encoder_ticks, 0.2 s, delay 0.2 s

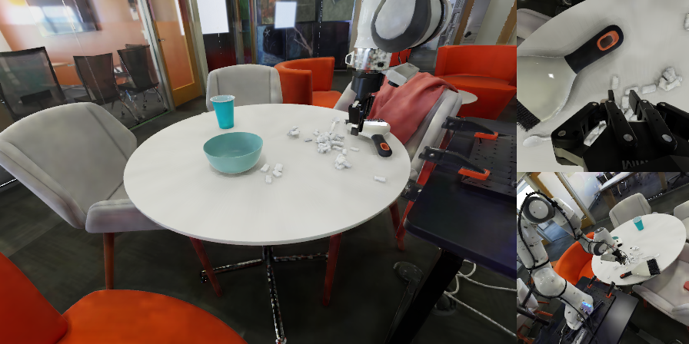R joints -9 24 2 -150 0 175 -11, 414 -46 70, 0 1 -100, -4 100 1, 28. Camera 175 616 347, 60 -59 -54, -73 -68 -6
1945,2321,2073,342,2050,4034,1921,28

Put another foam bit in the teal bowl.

1941,2358,2064,346,2039,4072,1903,29
